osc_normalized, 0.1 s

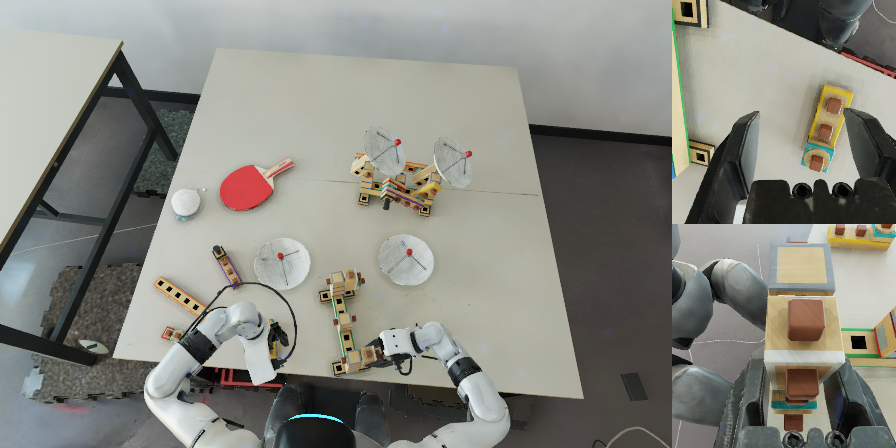R 222 -89 105, -23 83 -51, 96 27 0, 31. L 226 132 102, -15 -28 -95, -40 89 -20, 57. Camera 65 -12 1050, 47 2 -88, 6 -100 1

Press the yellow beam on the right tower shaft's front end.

[0.000, 0.000, 0.000, 0.000, 0.000, 0.000, 1.00, 0.006, 0.027, -0.015, 0.073, -0.049, -0.067, -0.36]
